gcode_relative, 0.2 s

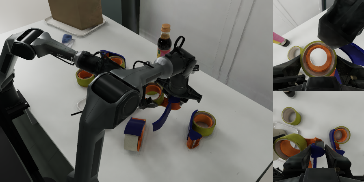R 432 -224 142, 23 16 -96, 31 -95 -8, 40. L 396 -135 123, 66 -23 -71, -51 -83 -21, 90. Camera -74 -582 749, 48 54 -69, 75 -66 0

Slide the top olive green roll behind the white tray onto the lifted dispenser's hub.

T1 G91 G1 X0.0 Y0.0 Z0.0 A0.0 B0.0 C0.0 S0.0
T2 G91 G1 X0.0 Y0.0 Z0.0 A0.0 B0.0 C0.0 S99.8
